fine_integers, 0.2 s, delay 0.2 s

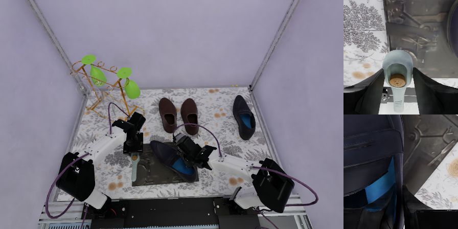R 210 -84 70, 42 29 -86, 59 -80 2, 8. L 245 174 94, 15 2 -99, 4 -100 -1, 42. Camera -123 -7 973, 56 -1 -83, -2 -100 0
21037,-8429,6977,-27488,-9136,-7575,804,24494,17366,9445,-31150,-590,-2329,4241

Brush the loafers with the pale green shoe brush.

20814,-8347,6078,-27448,-8719,-7402,0,25437,16925,3864,-31174,-573,-2476,179
